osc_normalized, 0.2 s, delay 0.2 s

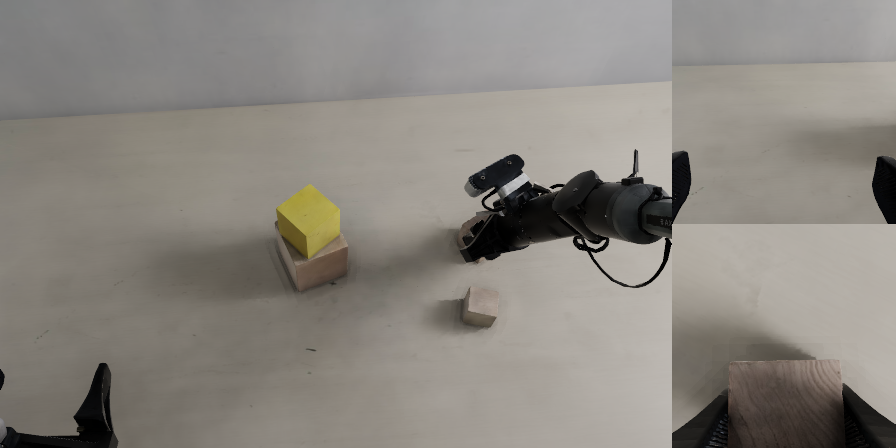R 414 -224 36, 41 25 -88, 50 -87 -1, 49. L 176 296 187, 96 -2 -27, -3 -100 -3, 100. Camera 0 23 710, 55 -3 -84, -6 -100 0

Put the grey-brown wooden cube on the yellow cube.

[0.001, 0.028, 0.129, 0.000, 0.000, 0.000, 0.23, 0.000, 0.000, 0.000, 0.000, 0.000, 0.000, -1.00]
